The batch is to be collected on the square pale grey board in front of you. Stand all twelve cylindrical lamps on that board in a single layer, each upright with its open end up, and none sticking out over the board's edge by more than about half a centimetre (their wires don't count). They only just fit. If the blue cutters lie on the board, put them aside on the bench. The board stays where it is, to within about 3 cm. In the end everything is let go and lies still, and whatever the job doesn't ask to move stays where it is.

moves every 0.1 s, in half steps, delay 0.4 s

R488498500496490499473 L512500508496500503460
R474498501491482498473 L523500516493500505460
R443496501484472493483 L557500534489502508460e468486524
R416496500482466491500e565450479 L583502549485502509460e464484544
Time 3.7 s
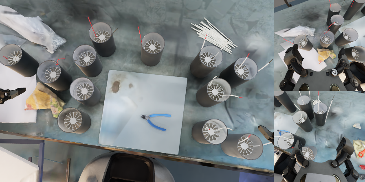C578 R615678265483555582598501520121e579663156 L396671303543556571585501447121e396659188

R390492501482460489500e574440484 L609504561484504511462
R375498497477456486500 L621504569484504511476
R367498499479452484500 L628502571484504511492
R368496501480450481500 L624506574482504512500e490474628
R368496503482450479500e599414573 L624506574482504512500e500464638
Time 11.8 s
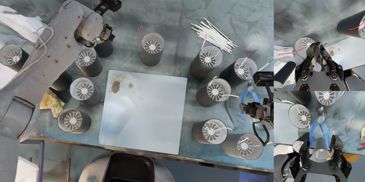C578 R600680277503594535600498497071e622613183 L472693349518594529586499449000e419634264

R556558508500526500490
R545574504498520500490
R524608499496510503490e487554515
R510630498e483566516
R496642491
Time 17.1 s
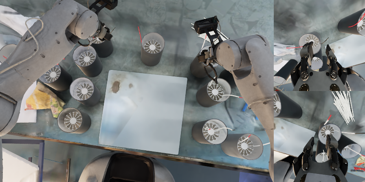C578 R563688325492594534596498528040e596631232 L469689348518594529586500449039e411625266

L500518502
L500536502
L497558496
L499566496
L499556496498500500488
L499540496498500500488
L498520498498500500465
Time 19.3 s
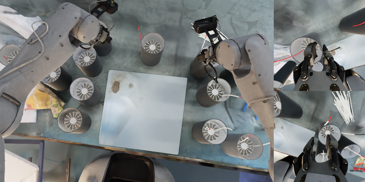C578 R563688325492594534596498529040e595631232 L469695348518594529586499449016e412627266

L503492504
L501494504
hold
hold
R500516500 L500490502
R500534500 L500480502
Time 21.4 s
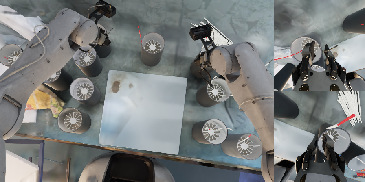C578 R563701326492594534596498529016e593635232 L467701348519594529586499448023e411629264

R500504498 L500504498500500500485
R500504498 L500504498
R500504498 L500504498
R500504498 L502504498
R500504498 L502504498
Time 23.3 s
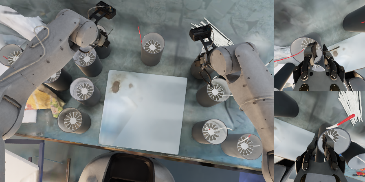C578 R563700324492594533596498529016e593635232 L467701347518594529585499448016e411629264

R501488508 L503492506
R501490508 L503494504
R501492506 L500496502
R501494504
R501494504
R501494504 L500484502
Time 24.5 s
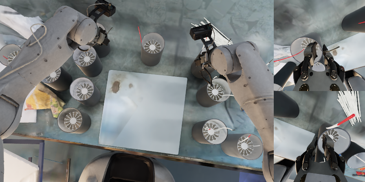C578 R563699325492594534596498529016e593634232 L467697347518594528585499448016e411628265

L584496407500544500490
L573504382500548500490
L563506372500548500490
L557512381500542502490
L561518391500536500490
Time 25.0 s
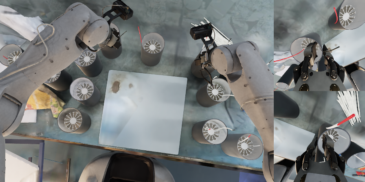C578 R563699325492594534596498529016e593634232 L482690339524594524571499430016e412626266

L552532419498522500490
L545542438498512500490
L528538466
L518528476
L506514491
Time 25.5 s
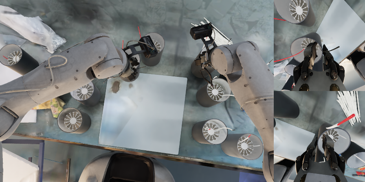C578 R563699325492594534596498529016e593634232 L498693311531594514543499410016e409630263

L501506496
hold
hold
L509506496
L517510491
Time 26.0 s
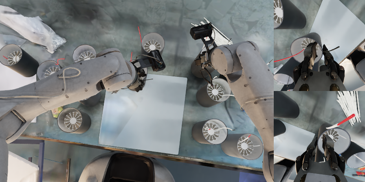C578 R563699325492594534596498529016e593634232 L503699304531594513540499408016e412633263

L515512491
L505510495
L500506500500500500507
L500504500
L500504500500500500515
L500504498500500500515
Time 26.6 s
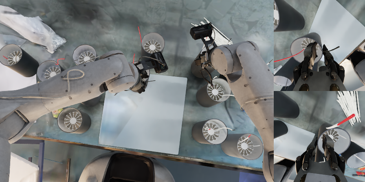C578 R563699325492594534596498529016e593634232 L506700303532594513540499408016e414634263

R500488500 L500490498500500500510
R500476500 L499476496
R484458493500496500490 L498440498
R469450486500490500490e515474501 L495416497e487458519
R434462464500476500490e516480497 L475412495500498500511e466452513
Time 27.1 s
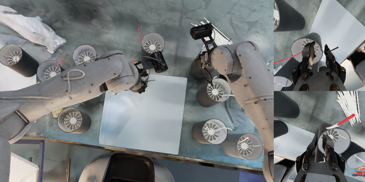C578 R563698325492594534596498529016e594634232 L506700304532594513540499408029e413633263

R416478445502464498490 L449426489500498500511
R402494423500454500490 L410454476500496502507
R402502411498448500490 L384470467
R406506404498448498490 L368498458498494502500
R408506403498448498490 L366514458498494500500
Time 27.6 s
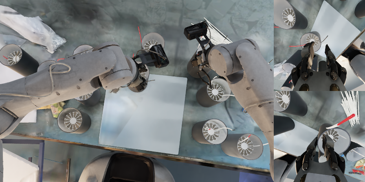C578 R554690321488594533592498539016e596631231 L503683302532594513541499409036e408626264

R413514415498454500490 L374534459498494500500e396468416
R419522428498462500490 L381544462498494502500
R433534450498478500490 L403550463496494503500
R443540466498488500490e480508514 L423550472496494503500
R464536480e486502513 L451540479
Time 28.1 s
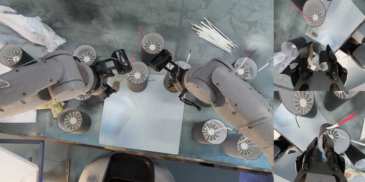C578 R530689300475594525567497575016e598632229 L474678295532593515544500410040e384620252

R480524490 L466530484496496503500
R492510500 L486516488
R496506499 L492510491
R498504498 L497508493
L497508494
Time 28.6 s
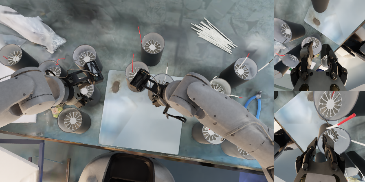C578 R517697291472594520555498583016e595634230 L456687290531594517548500412040e370614238

L497508494
L497506494
L497506494
L497506494
L499506494
L499506494
L497506494
L497506494
L499506494
L499506496
L499504496
L499504496
L497504496
L497504496
L499504496
L499504496
L497504496
L497504496
L499504496
L499504496
L499504496
R489504498 L497524494
R481510497498500500490 L495542493
R483510497 L495560493
R494508499 L497566494
R500504500500502500507 L497554493498500500487
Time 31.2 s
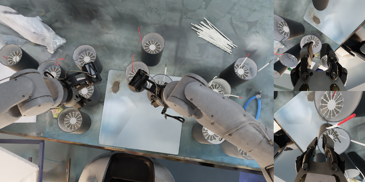C578 R516698291472594520555498583016e594635231 L454689289531594517549500413040e370614237

L497540494498500500487
R500502500500500500515e505488505 L499522496498500500464
R500502500500500500515e505486505 L499510496498500500472
R504488499500502500510 L500504498500500500484
R506472501 L498504498500500502485
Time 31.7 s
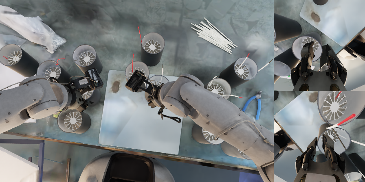C578 R514699291472594520555499584016e592636232 L454701289531594517549500413032e371617237

R506438499 L498504498500500502485
R508412500500504498500 L498504498
R531410504502510500511 L498504498
R556422504502514500511 L498502498
R600450503500520498507e563454457 L498494498
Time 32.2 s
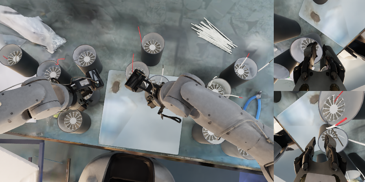C578 R513695290471594520555499583029e594633232 L454702288531594516549499413016e371618237

R627466504500524500500e572456438 L498486498
R649494504500528498500 L498470500
R649508500500528498500 L503454506
R638530496500530498500 L504454509
R629542496498530498500 L503462507
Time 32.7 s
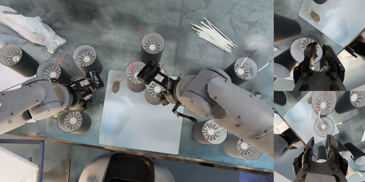C578 R526677291473594523563499577040e602624228 L454702288530594516549500413016e371618237

R604548492498526498500 L501476506
R584548494498524498500 L503486506
R554538494498520498500 L503492506
R537528493496518499500 L503494504
R517516495498510498500 L503494506
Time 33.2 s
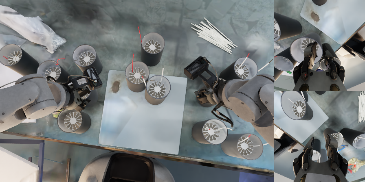C578 R558681292480593530579498561040e615620211 L453695287529594516549499413016e370615236

R509510494 L503494506
R505506495 L503494506
R503504495 L503494506
R503504495 L503494506
R503504495 L503494504
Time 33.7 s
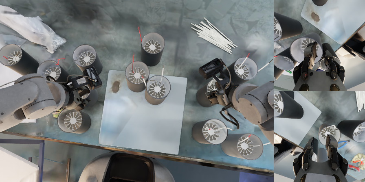C578 R568687291484593532587497550040e617620206 L453694287529594516549499413016e370615236

R503504495 L502496502
R503504495
R501504496
R501504496
hold
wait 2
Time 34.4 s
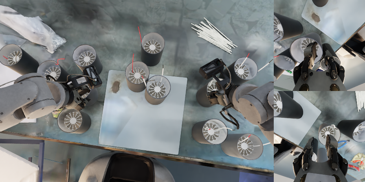C578 R568687291485594532587497550040e617620206 L454694288530594516549500413016e370615236

hold
R500518498 L511496496500508500490
R502534500 L523492492500516500490
R502552498 L557488481500524500490
R500560498 L584486472500526500490
R498552498498498500487 L612490458500532498490
R500536498498498500487 L621498451500532500490
R498516502500500502465 L620508459500528500490e584560555
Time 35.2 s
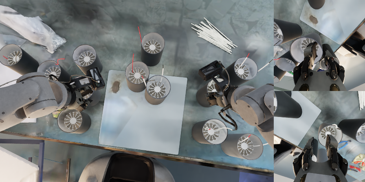C578 R568692291485594532587497549040e616621205 L457692287531594514542500409016e372616239

R498506500500500500471 L613514472498526500490e589556550
R498502500500500500484 L590530491498516500490
R498502500500500500485 L570542503500508500490
R500502500500500500485 L538540505
L522530500
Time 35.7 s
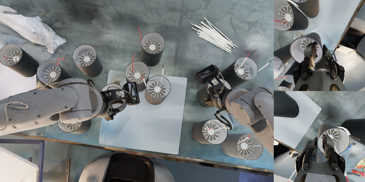C578 R568700291484594532587498550016e616624206 L485691278533594506518500402016e387627251

L508518500
R498500500 L502510498
R498492500 L499506496
R500484500 L497506496e499488506
R500468500 L498504498e500486508
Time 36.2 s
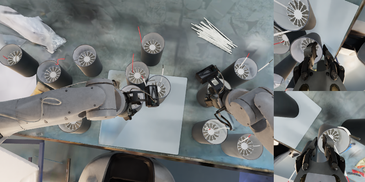C578 R568700291484594532587498549016e616624206 L498698278534594504513500401016e399633257

R501450506 L496502501
R500448512
R500456512 L498504498
R500474508e500504498 L498504498
R500484510e498506498 L498504498
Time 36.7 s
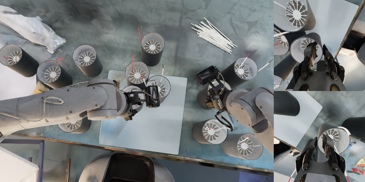C578 R568698289485594530587499550016e616623205 L498699278534594504513500401016e400632258

R499492506
R497494505
R499492506
R499492506
R499492506
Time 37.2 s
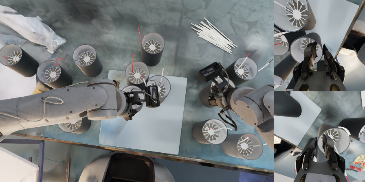C578 R569692290485594531587498549016e616622205 L498699278534594504513500401016e400632258

R499492506
R499492506 L509506502
R499494504 L517512505498500498490
R499496504 L515512501
R498496502 L506510499
R498496502 L502506498498500500507
R498496502 L502504498
R498496502 L502504498500500500515
R498496502 L502504498500500500515
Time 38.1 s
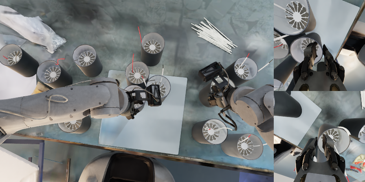C578 R568692290485594531587498549016e616622205 L500701279534594503513498401016e401633258

R491494496500490500490 L502490498500500500511
R481494487500480500490 L499476496
R454490472500470500490 L498440498
R437490459500464500490 L496414501500498500500
R413492441500456500490 L478408512500490500510
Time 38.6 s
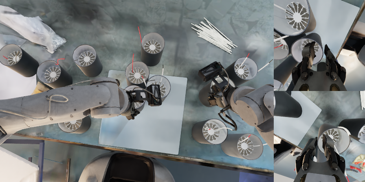C578 R568692290484594531586498551016e616622205 L500701279535594503513498401029e401632258

R401496431500454500490 L457420520500484500510
R397500420500452500490 L419444534502478502507e431448481
R402502415500452500490 L392462543502474502500e413446462
R403504419498454500490 L371484551500470502500
R403504427498458500490e475534531 L371496551500468502500
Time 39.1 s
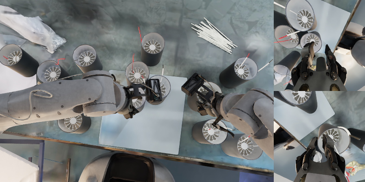C578 R554689281476594525567498574016e616622206 L497684280535594504518497402036e397627259

R406512455498464500490e464540544 L369504547500464502500
R410522474498468502490 L368504545498464502500
R428532497498482502490 L366512546498464502500
R444540505498492500490 L369520549500464502500
R465536507 L376536544498464502500
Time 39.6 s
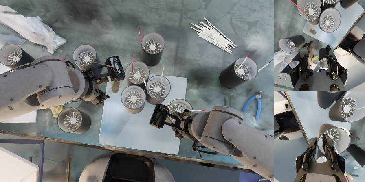C578 R530689264469594514535497594016e612627211 L470677292532594514542499409040e379616248

R476526501 L384544540498466502500
R489514498 L406548528496470503500
R495508497 L426548518496472503500e492508481
R498504498e501488508 L455536509498478500500e496512489
R498504498e503486507 L471526506498480500500
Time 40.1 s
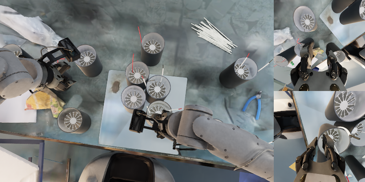C578 R516696265467594511523497597016e604634220 L439680304527593524567500426040e367609234

L486514501498490500500
L495506497
L499504496
L497504496
L497504496
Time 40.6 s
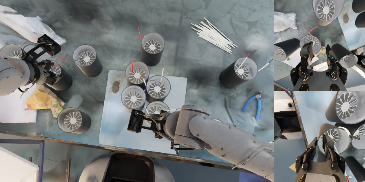C578 R515697265467594510523498597016e603633222 L425688309521594528581500441040e365609230

L497504496
L499504496
L499504496
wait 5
R492506501 L498518498
R485510505500500502490 L498536500
R488510502 L498556498
R496508499 L500564498
R500506498500500500507 L499554496498500500487
R500504498 L499538496498500500487
R500502498500500500514 L500518500500500500464
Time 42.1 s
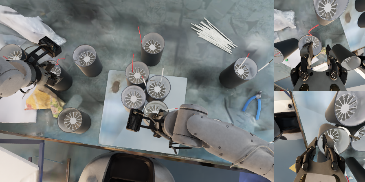C578 R513698265466593510524498597016e602633222 L424693309521594528581500442040e366610230

R500502498500500500514 L500508500500500500471
R500490498500500500510 L500502500500500500484
R502478498 L500502500500500500485
R502446500e506472511 L500502500500500500485
R504422501500502498500e509462515
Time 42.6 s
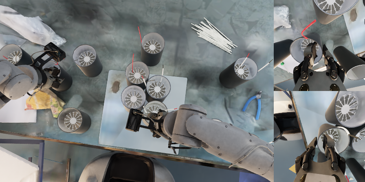C578 R513699265466593511524498597024e602633223 L424702309521594527581499442016e367614232

R503414526502510500511 L500500500
R500422545502516502511
R495442580502522502507 L500492500
R492460607502526502500 L500484500
R491480624502530502500e457480553 L500466500
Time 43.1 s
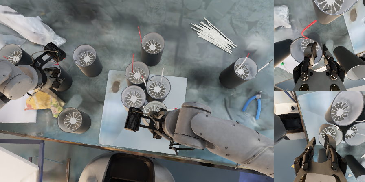C578 R513687266465593510526499597031e603629225 L424702309521594527581499442016e367614232

R490492628500532502500e451482552 L501450508
R490502630500534502500 L502450512
R488504629502536502500 L502458512
R488514629502536502500 L501474508
R485520627503536504500 L502482510
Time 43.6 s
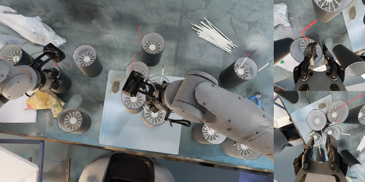C578 R511676289466592520547498588040e596624234 L424700307520595525581498442016e367613231

R487534614502534502500 L501488508
R487542604502532502500 L501488508
R491544579500528502500 L501488508
R492546556498526500500 L501490508
R494536534500522500500 L501492506
